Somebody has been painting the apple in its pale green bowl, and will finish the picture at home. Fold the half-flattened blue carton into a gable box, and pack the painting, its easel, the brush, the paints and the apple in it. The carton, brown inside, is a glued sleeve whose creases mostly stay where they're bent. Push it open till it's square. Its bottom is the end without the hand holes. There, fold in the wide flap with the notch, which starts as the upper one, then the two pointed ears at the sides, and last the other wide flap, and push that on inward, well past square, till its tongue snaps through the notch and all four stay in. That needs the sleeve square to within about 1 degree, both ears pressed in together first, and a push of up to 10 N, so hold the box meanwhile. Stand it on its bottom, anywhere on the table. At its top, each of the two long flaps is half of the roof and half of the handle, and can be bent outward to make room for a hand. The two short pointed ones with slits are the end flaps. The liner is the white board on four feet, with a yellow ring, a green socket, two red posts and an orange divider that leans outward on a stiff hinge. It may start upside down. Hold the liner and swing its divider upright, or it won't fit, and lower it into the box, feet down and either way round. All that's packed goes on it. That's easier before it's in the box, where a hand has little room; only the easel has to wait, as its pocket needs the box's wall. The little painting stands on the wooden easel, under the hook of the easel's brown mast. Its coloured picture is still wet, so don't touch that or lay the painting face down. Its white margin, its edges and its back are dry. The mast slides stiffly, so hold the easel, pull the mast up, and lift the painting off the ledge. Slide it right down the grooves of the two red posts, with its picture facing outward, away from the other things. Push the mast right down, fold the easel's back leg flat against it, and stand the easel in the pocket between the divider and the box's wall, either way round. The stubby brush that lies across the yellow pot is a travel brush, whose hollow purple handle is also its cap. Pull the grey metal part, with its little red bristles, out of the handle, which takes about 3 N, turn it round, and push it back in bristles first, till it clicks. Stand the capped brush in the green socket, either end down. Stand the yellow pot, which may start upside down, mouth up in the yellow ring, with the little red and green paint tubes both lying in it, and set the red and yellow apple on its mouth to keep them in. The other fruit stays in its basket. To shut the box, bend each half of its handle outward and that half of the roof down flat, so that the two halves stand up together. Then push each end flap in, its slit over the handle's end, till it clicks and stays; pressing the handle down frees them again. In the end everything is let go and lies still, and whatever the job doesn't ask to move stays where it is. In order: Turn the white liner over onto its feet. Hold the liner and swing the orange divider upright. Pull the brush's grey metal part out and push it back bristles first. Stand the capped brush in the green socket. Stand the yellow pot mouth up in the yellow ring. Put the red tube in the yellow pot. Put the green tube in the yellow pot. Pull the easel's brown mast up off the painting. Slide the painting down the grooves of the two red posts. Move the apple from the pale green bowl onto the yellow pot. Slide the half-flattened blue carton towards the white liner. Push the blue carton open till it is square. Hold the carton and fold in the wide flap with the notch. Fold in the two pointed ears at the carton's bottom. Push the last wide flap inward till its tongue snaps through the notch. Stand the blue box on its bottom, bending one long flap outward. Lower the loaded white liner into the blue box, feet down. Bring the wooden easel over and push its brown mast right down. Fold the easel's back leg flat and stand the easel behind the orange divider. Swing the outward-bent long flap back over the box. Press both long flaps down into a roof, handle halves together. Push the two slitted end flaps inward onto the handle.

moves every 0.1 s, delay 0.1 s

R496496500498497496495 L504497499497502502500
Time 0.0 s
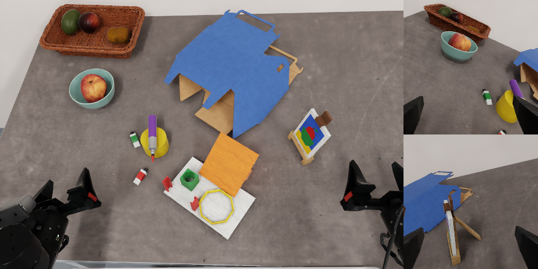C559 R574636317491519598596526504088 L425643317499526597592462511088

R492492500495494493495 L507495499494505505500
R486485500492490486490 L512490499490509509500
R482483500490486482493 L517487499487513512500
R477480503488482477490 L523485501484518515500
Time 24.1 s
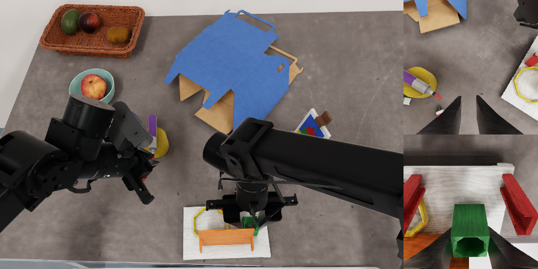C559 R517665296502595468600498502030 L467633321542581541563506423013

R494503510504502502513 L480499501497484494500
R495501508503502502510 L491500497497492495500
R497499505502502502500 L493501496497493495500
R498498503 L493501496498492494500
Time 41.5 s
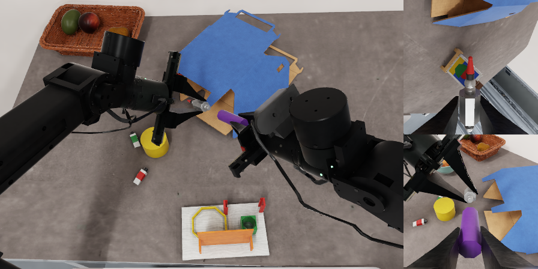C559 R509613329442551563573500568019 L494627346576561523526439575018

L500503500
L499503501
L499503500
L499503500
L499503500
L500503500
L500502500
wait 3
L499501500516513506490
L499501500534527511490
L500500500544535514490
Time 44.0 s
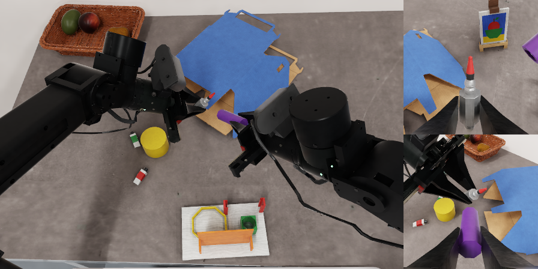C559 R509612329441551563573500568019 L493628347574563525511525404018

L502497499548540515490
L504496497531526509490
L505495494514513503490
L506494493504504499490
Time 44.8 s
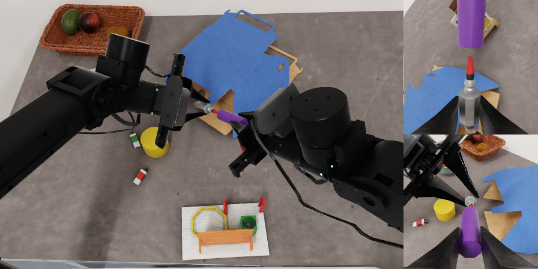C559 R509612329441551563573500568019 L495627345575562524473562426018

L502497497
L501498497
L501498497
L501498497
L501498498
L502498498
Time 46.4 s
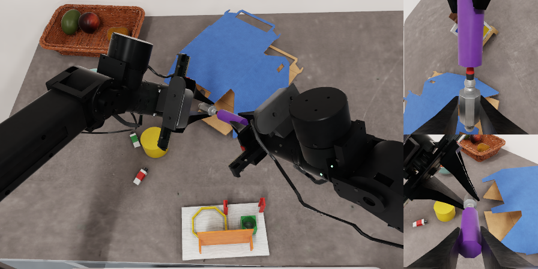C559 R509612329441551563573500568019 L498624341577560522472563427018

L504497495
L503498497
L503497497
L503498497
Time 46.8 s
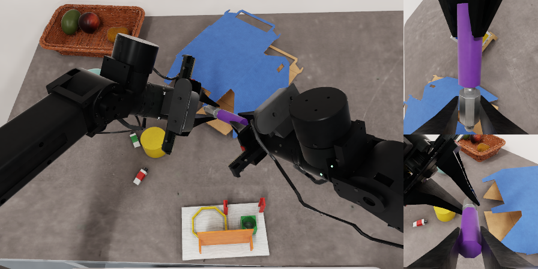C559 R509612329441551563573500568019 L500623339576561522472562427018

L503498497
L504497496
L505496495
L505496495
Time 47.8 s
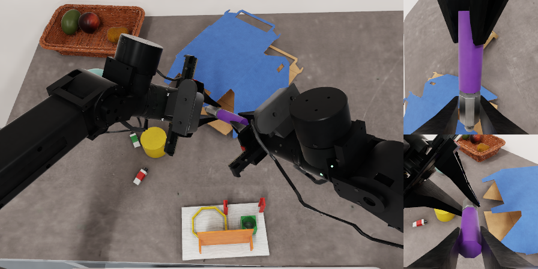C559 R509612329441551563573500568019 L501622338575562524473562426019

L502498498
L501499499
L501499499
L501499499
L501499499
L501499499
L501499499
L501499499
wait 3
L501499499500500499518
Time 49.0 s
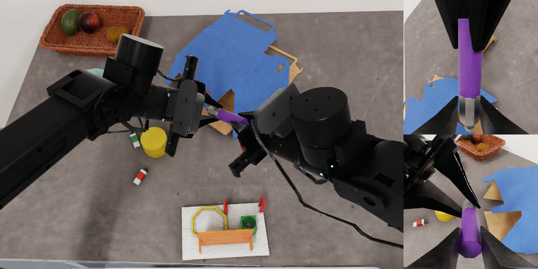C559 R509612329441551563573500568019 L501622338575562524473562426019

L501499499500500499518
L499502502500498501513
L492508509500495505500
L492508508500495505500
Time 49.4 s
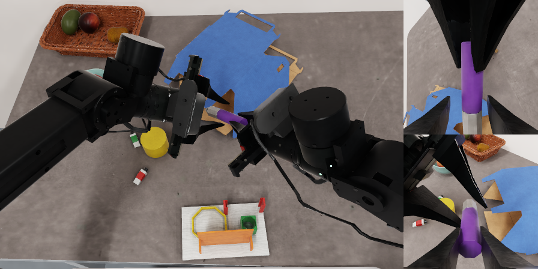C559 R509613329442551563574500568019 L503620336578559521473562427035

L494505505501497503500
L497502503
L499501502
hold
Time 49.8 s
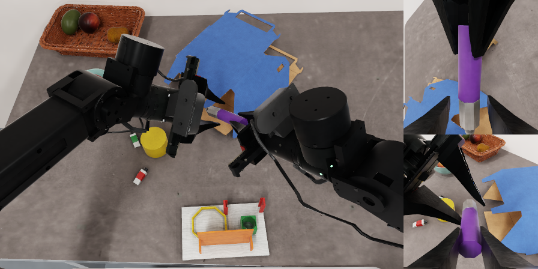C559 R509612329441551563574500568019 L502621338576561523473562426035

hold
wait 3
R505497495 L494495498
R509494491 L488491496
R513493484497501499490 L478489494499500503500
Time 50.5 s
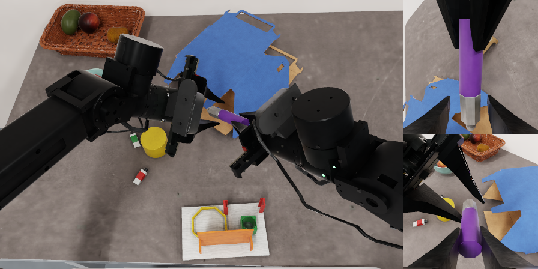C559 R511611328441550563574500568019 L500620338575561524474562426035

R514495480494501498490 L473489493499500505500
R510505480486503497490 L470510499498500513500
R505515482479505497490 L469530506497500520500
R503526479472508495490 L463548513495500529520
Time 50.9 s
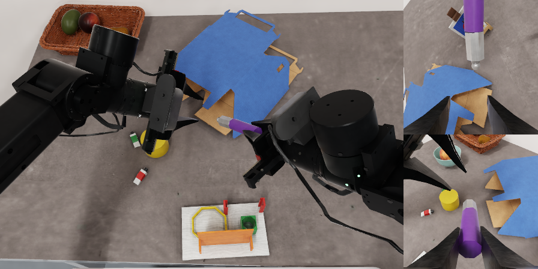C559 R514611321445560557575507565019 L489622339566571525467557425035

R503530476468511493490 L458553515495502533520
R503532472465514490490 L455555515493506535527
R504535469464517487490 L454556515491509536518
R506537467465521483490 L458551512489511533522
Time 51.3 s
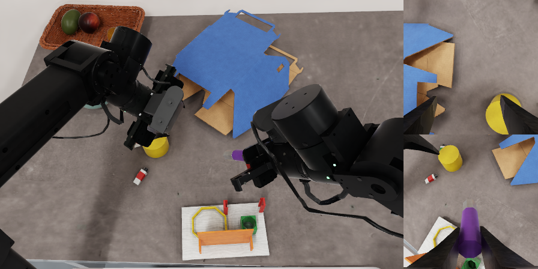C559 R514622312460585534586521547019 L474642346531594516444531424070

R507537467467523481490 L461544509489512529514
R508532471473522480490 L471532505490511521508
R508528473478520480490 L477523502491509516500
R507520479484516484490 L487511498494505509500
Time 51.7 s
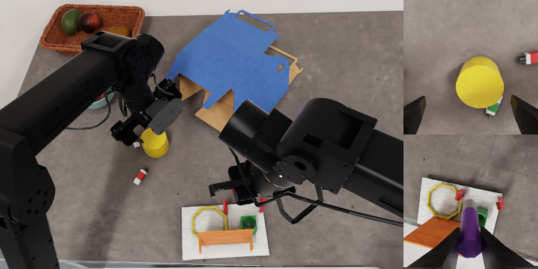C559 R515634302488599507598511517019 L462656351503600504429505429084

R507516483488513486490 L494504496497503504500
R506507491494508492490 L498500495
R505503495497504495490 L499500496
R505501497499502497490 L499500496
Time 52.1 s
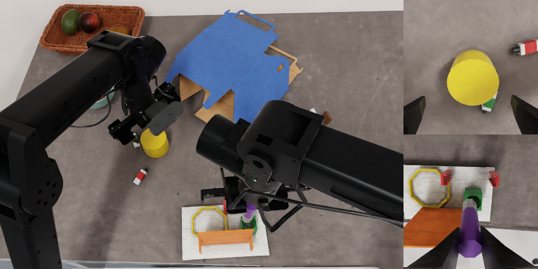C559 R515637298498600499600502506019 L461657351501600502428502431084

R504501498 L499500495
R504502498 L499500495
R505502498 L499500497
R504501498
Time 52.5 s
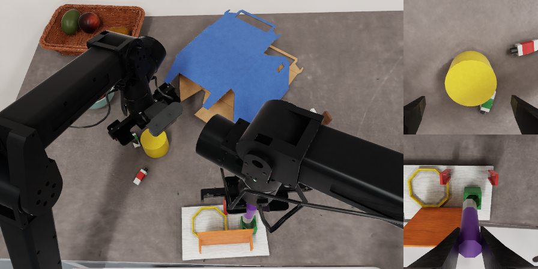C559 R516637298498600498600502505019 L461657350500600501428501431084

R503501499
hold
hold
hold
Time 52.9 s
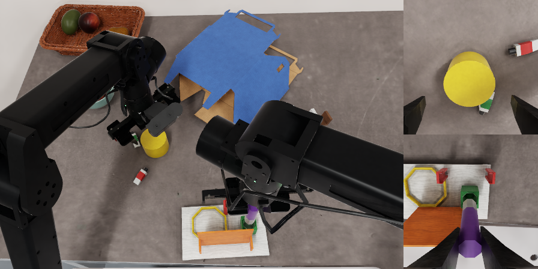C559 R516638298500600498600500505019 L461657350500600501427501431084

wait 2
R501502500499499500490
R501504500
R500509500
R498512500
R498509500
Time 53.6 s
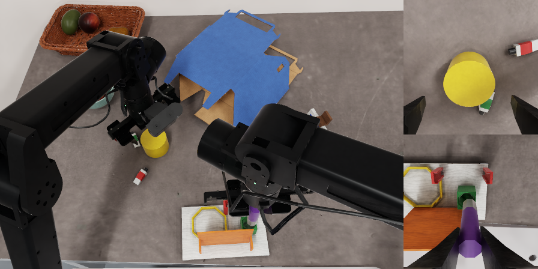C559 R517641297501600497600499505019 L461657350500600501427501431084

R497507501
R497507501
R498506501
R498506500
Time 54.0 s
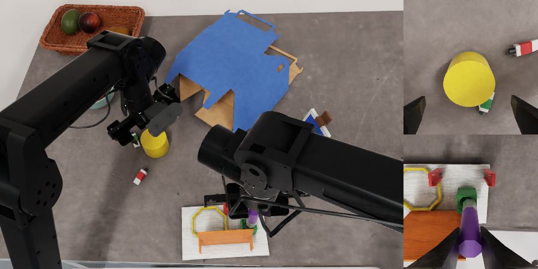C559 R517644297501600498600499505019 L461657350500600501427501431084

R499507500
R498507501
R498503501
R498500501
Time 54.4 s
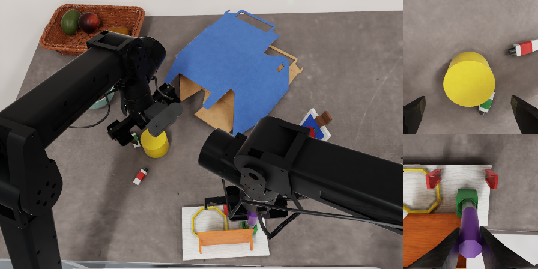C559 R517646297501600498600499505019 L461657350500600501427501431084

hold
hold
R498507500
R499515500
R499511500500499501514
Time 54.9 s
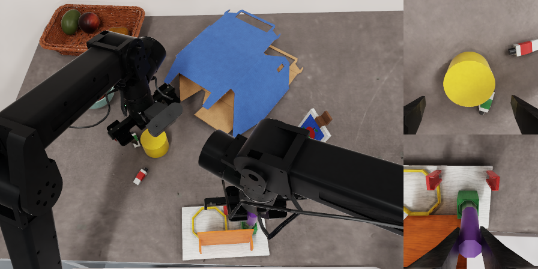C559 R517649297501600498600499505019 L461657350500600501427501431084

R498504501500499501514
R499500501500499500510
hold
hold
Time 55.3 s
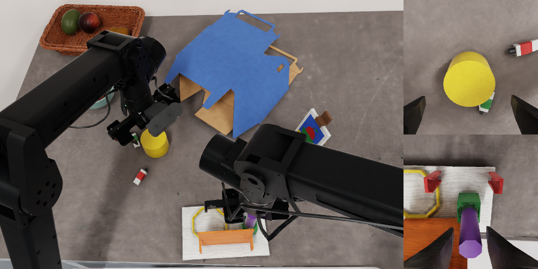C559 R517650297500600498600500506031 L461657350500600501427501431084

hold
R500484500
R500468500
R501475499
R504491497
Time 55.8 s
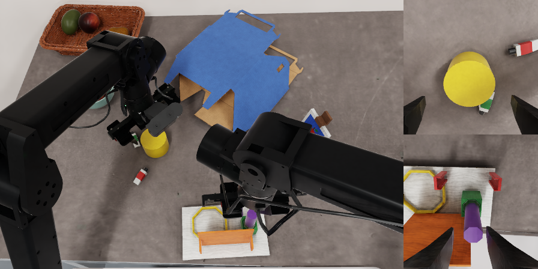C559 R516642298499600498600501506031 L461657350500600501427501431084

R503500497
hold
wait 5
L500511500
L500519500
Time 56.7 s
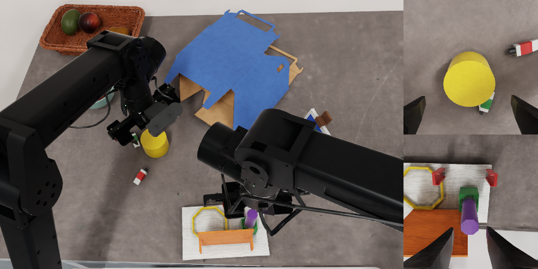C559 R517642297500600497600500507031 L461658350500600501427501431084

L500522500
L500514502
L500512502
L500512501
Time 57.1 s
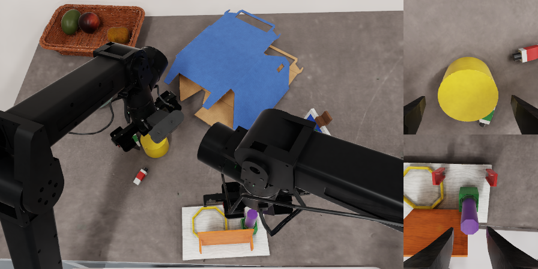C559 R517642297500600497600500507031 L461664350500600501427501431084

L500512501
L500510501
L500510501
L499510501
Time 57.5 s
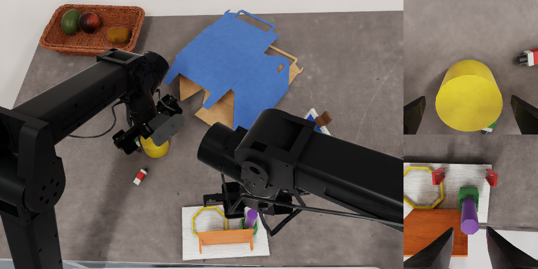C559 R517642297500600497600500507031 L461667350500600501427501431084

L499510501
L499508501
L499505500500500501468
L499503500500499501468
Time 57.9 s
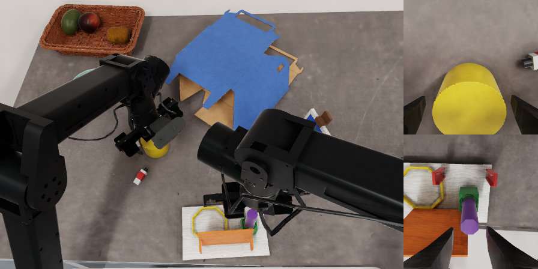C559 R517642297500600497600500507031 L461670350500600501427501431072

L499502500500499501480
L499502500500499501489
L499501500500500501489
L499502500500500501489
L499502500
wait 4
R500492501499501503500 L499492500
R500483502498501506500 L499483500
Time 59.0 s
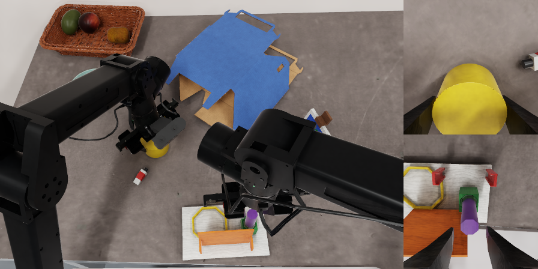C559 R517641297500600497600500506031 L461670350499600501427500431064

R499482505496502514500 L501471499501499498490
R499487506494503520500 L503463498502498496490
R498490509494503526500 L510466494505494488490
R495489511495502530500 L515474489508491482490
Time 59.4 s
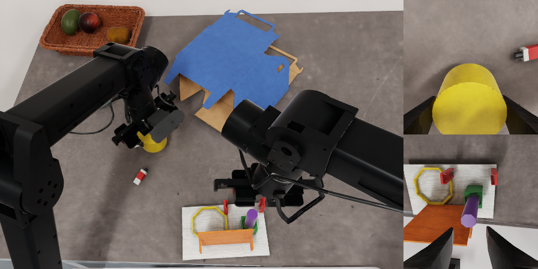C559 R519636300479597492598522500031 L461660349502600504429504429064

R494486514498500535500 L521479487510488475490
R493483515501498539500 L526478490512487471490
R493480517505496541500 L531474490512487465490
R492479518509494542500 L535470488512488460490
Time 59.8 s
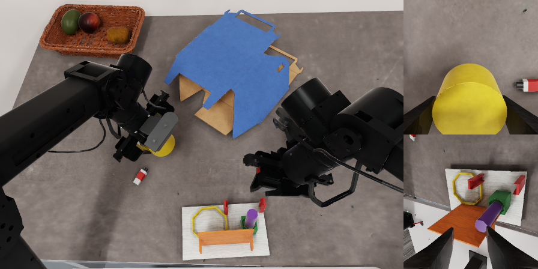C559 R519633305439579492579561497031 L468655342531593517447532422064

R493478518514492541500 L537466486511491457490
R494476518517491540500 L538463486510494455490
R496474518522489538500 L540460484508500454490
R498473518525488536500 L540458483507505454490
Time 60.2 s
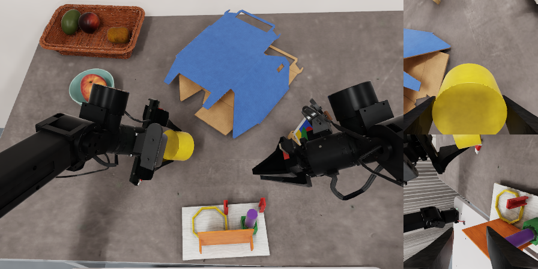C559 R518628312410543496542590514031 L481648334570565530479559422064

R499474515526489530496 L540454480506512456490
R499477513525489526500 L540451476507517457490
R500481509521491519500 L537453475506521464490
R500484507517493514500 L532457475506522470490
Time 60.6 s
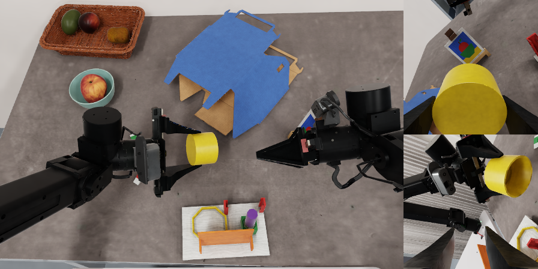C559 R518622318401515494511591541028 L495637327596522517498566425064

R500488502510495509500 L523464480506519479490
R500492500505497505500 L516471483506516485490
R501495499502498502500 L508480490504509492490
R501496499502498502500 L503486495503504496490
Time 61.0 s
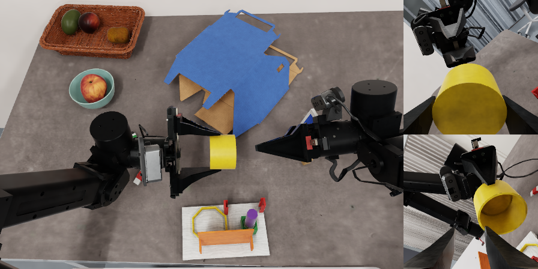C559 R518620319401509492504588548028 L502629321600502499498569427064

R501496498502498502500 L500490498503501498490
R500496498502498502500 L499491499503501498490
R500498498 L499491499503501498490
L500492499503501498490
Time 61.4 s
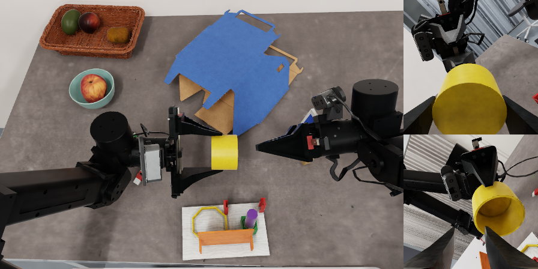C559 R518620318401508491503587549028 L502628321600501498498569428064

L500494500
L499496500
L499498500
hold
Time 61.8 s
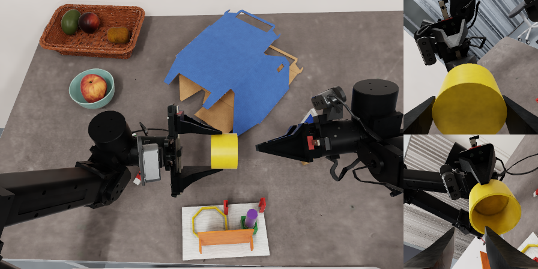C559 R518619318401508491502587549028 L502626321600500497498571429064

hold
hold
R491501499501499500500
R483502498
R486502500
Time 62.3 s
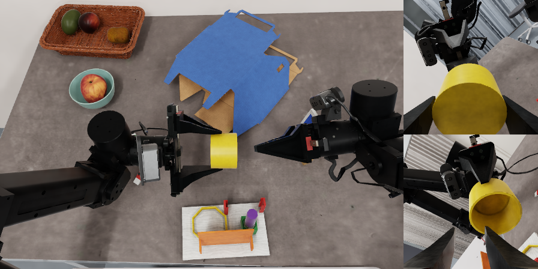C559 R515620317401507489501587550028 L502626321600500497498571429064

R488501502
R486502502
R485502501
R491501502
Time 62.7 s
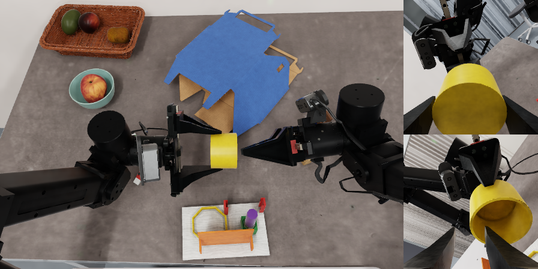C559 R510620317401507489501587550028 L502626321600500497498571429064

R493501502
R492502502
R491502501
R491502501
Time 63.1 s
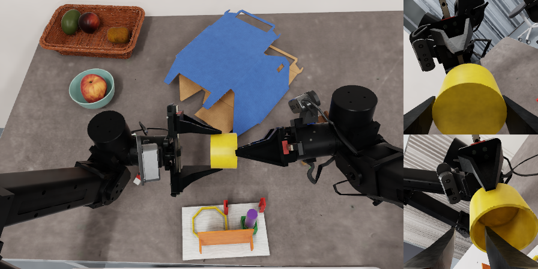C559 R507620317401508489501587550028 L502626321600500497498571429064

R491501501
R492502502
R496501502501501500473
R498501502501501500473
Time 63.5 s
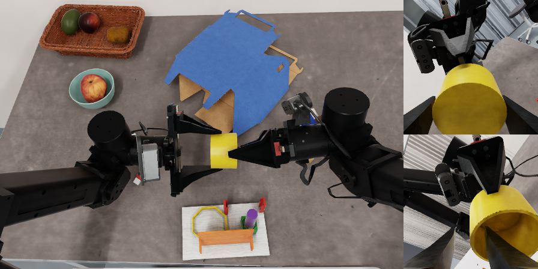C559 R505621316401508489501587550015 L502626321600500497498571429064

R499501502501501500486
hold
hold
hold
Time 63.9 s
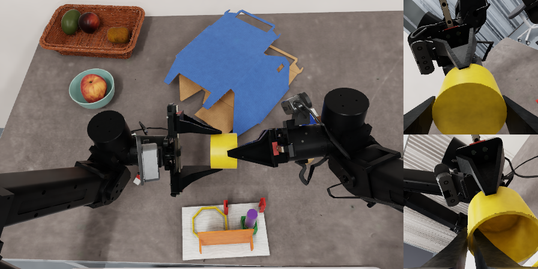C559 R505621317401507489501586551004 L502626320600500497498570429064

hold
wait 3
L501500500500499500519
L500500500500500500519
L500500500500500500513
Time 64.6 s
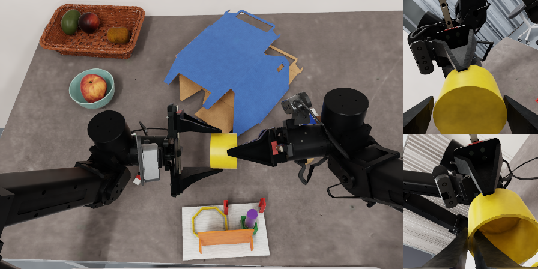C559 R505621317401508491502586551004 L502626321600500498498570429080

hold
hold
hold
hold
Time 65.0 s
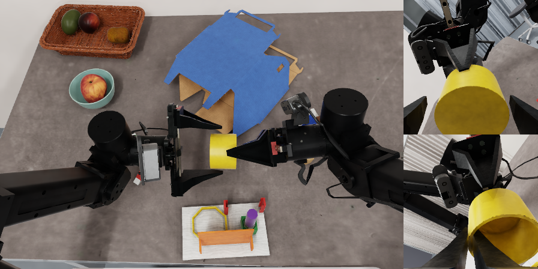C559 R505621317401508490502586551004 L502626321600500498498570429081

L491500500
L484500500
L482500500
L485500499
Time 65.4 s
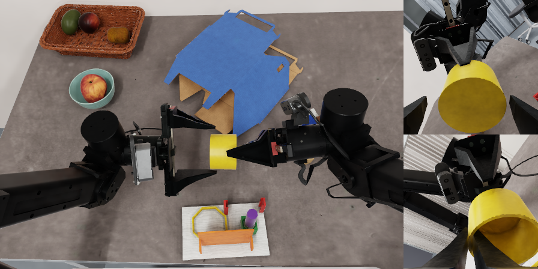C559 R505621317401508490501586551004 L498626321600500498499570429081

L489500499
L491500499
L492500499
L492500499
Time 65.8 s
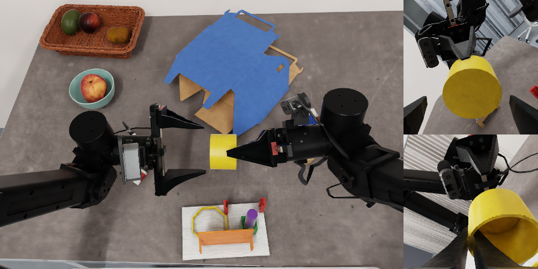C559 R505621317401508490501586551004 L494627321600500498498571429081

L492499499
L493499499
L496500499
L498500499
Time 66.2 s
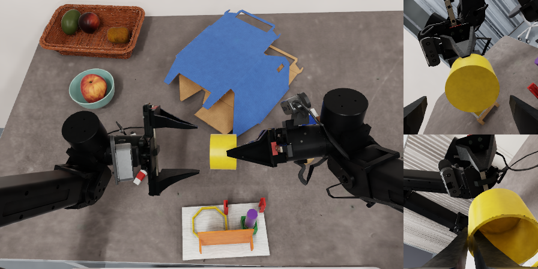C559 R505621317401508490501586551004 L491626321600500498498571430081

hold
hold
hold
L500499504496497501500
L500498508492494502500
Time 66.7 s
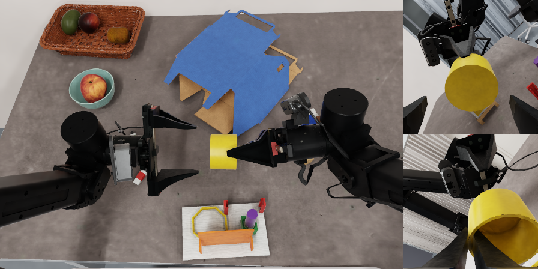C559 R505621317401508490501586551004 L491626321600500498498570429081

L499497517486488503500
L498496524482485504500
L494497528477481505500
L491499529474478506500
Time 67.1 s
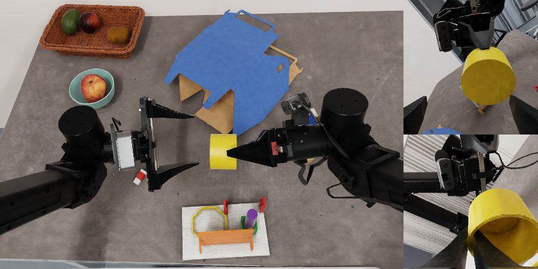C559 R505621317401508490501586551004 L490624328599505514508555417081

L486502527471474507500
L482504526469472507500
R495501504495501498498 L475507519469471508500
R490503507491503496498 L471510513470470509500
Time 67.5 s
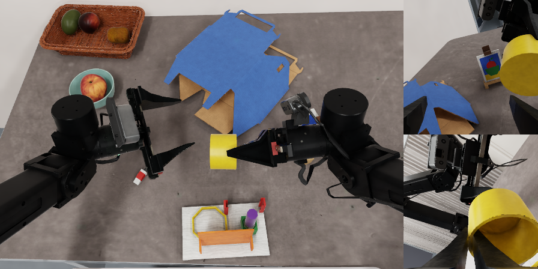C559 R504621317401508490502587550004 L484625336588524540534525410081

R481509513484505491498 L465511504471470510500
R475513516479507488498 L460513498472469511500
R470520517474509483498 L454512487473469512500
R468525515470511479498 L450512480475468513500
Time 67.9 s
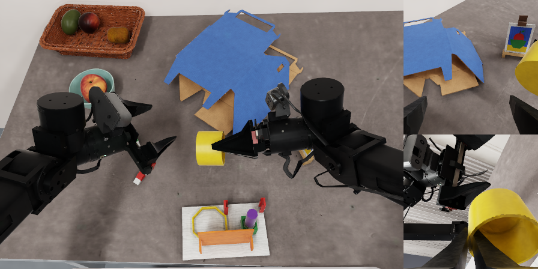C559 R495624322402519493516594529004 L470628335564552557566502425081

R468532508469512474498 L452509474479471513500
R470536502469513471498 L454508473482474512500
R476539493471513467498 L464505477487481510500
R482540486474512465498 L473502482491486507500
